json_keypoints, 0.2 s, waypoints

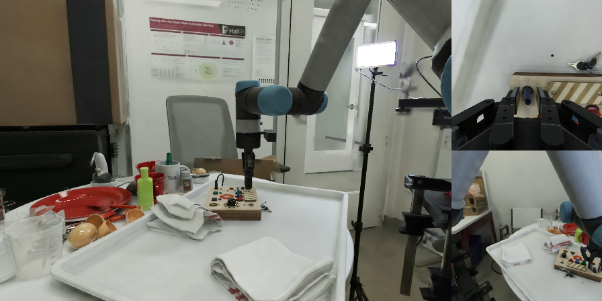R 527 -274 62, -1 -3 -100, -39 92 -3, 24. Camera 270 493 296, 39 -90 -17, -92 -40 0
{"arm": {"points": [527.5, -269.9, 181.6, 535.1, -293.9, 62.3, 518.1, -253.4, 61.1]}}

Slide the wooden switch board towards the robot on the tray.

{"arm": {"points": [529.3, -270.6, 182.6, 536.5, -294.8, 63.2, 519.5, -254.5, 62.1]}}
